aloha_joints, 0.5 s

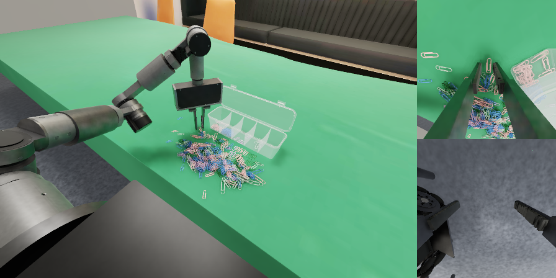R joints 68 -80 -88 -82 8 55 -5, 180 -378 -498, 10 -5 -99, 5 -100 6, 92. L joints -154 -69 131 -86 -58 123 -98, 564 378 17, -1 0 -100, 80 -60 0, 19. Torso joints 343. Base. Head 35 42. Camera 130 32 447, 61 43 -67, 57 -82 0
[-2.684, -1.204, 2.282, -1.508, -1.017, 2.155, -1.709, 0.21, 1.186, -1.401, -1.539, -1.428, 0.139, 0.953, -0.083, 1.00, 0.343, 0.000, 0.000, 0.000, 0.610, 0.731]

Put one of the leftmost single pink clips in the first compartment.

[-2.674, -1.205, 2.286, -1.505, -1.006, 2.144, -1.691, 0.17, 1.186, -1.401, -1.539, -1.428, 0.139, 0.953, -0.083, 1.00, 0.343, 0.000, 0.000, -0.001, 0.610, 0.731]
